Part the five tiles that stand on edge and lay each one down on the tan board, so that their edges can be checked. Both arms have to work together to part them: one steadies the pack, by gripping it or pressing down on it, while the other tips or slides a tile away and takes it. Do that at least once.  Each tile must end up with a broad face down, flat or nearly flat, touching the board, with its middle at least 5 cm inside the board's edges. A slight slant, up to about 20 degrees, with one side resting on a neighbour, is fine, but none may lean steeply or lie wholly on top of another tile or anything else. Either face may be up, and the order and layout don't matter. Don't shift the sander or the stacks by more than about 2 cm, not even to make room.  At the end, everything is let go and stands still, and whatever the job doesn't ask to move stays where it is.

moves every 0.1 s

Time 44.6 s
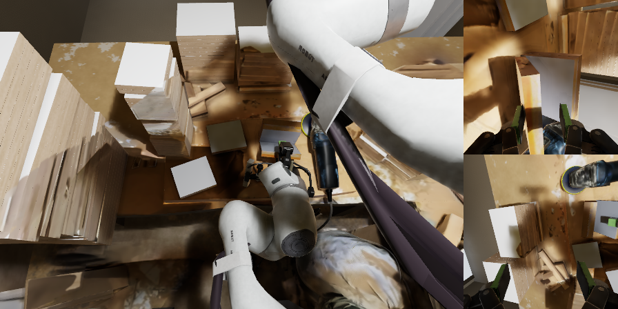C568 R541610364510593535496535407087e565548224 L540686331505556583506417556048e499610184

L501523487499501498486
L500520487500501498477
L500517488501500498490
L500511492502500498466
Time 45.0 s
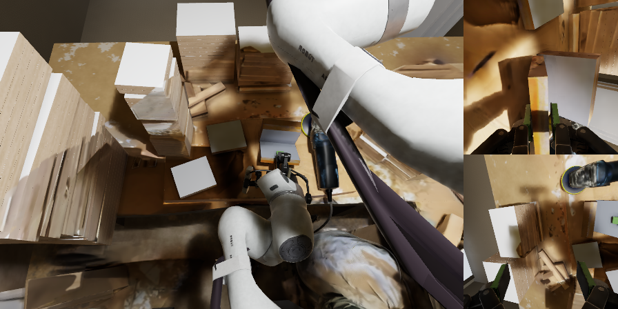C568 R541610364510593535496535407087e565548224 L540691327505557582505418557024e500611183

L501506495502501498475
L501503497502501498476
L501502498501501498480
L501502498500501498481
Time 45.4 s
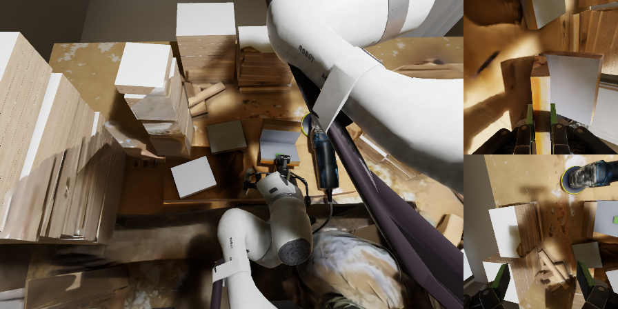C568 R541610364510593535496535407087e565548224 L540692327505557582505418556020e500613182

L501502498500501498481
L502502498e500502500
L502502499e500501500
L503502499
